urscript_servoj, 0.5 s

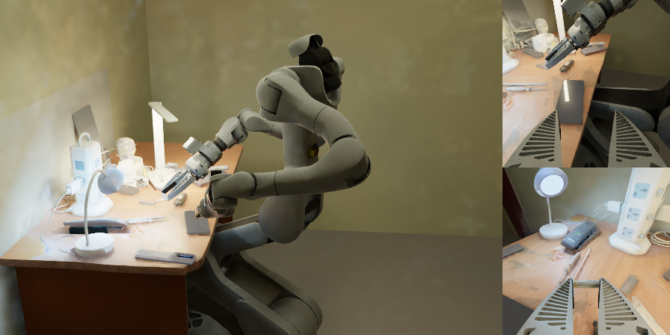R joints -78 -35 -33 -131 28 -57 13, 201 93 76, 43 69 -58, 85 -53 0, 46. L joints 160 14 -39 -145 -12 5 -59, -54 198 92, 50 -64 -58, -79 -62 0, 93. Base. Camera -890 1518 818, 44 -83 -34, -88 -47 0
servoj([-1.3554, -0.6139, -0.5732, -2.2908, 0.4819, -0.9919, 0.2351]) # right
rq_move(158) # right
servoj([2.7971, 0.2465, -0.6863, -2.5237, -0.2128, 0.0880, -1.0329]) # left
rq_move(57) # left
set_base([0.000, 0.000, 0.0000])

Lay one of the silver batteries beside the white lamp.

servoj([-1.2821, -0.5705, -0.6923, -2.2521, 0.4463, -0.9816, 0.2654]) # right
rq_move(169) # right
rq_move(55) # left
